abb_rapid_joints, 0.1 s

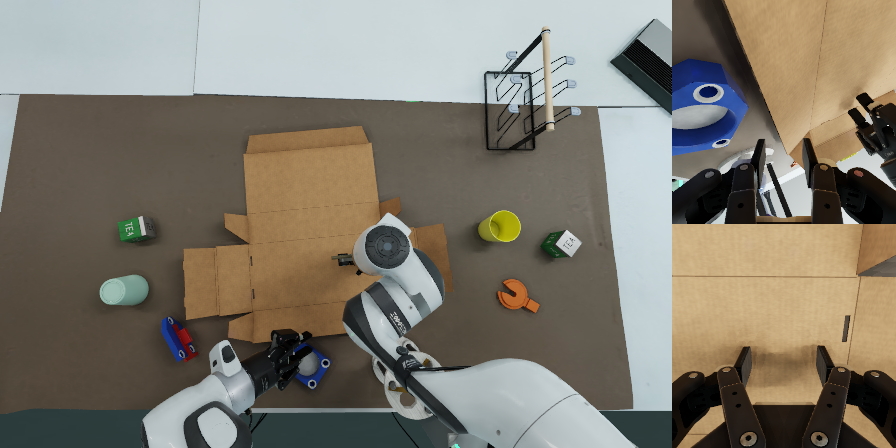R joints 23 19 10 -117 -5 135 30, 497 -83 17, 0 0 -100, 12 -99 0, 60. L joints -30 -17 -27 -159 -127 161 -13, 301 57 77, 31 -67 -67, 91 0 42, 36. Camera 458 11 882, 15 -2 -99, 1 -100 2
T_ROB_R: MoveAbsJ [22.6,19.1,9.7,-116.6,-4.5,135.5,29.8], vmax, fine, tool0;
T_ROB_R: g_MoveTo 60.2;
T_ROB_L: MoveAbsJ [-30.2,-17.4,-26.7,-158.6,-126.9,161.0,-13.4], vmax, fine, tool0;
T_ROB_L: g_MoveTo 36.5;

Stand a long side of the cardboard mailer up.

T_ROB_R: MoveAbsJ [22.6,19.1,9.7,-116.8,-4.4,135.6,29.7], vmax, fine, tool0;
T_ROB_L: MoveAbsJ [-25.5,-15.9,-31.6,-157.9,-142.6,163.5,-3.0], vmax, fine, tool0;
T_ROB_L: g_MoveTo 36.0;
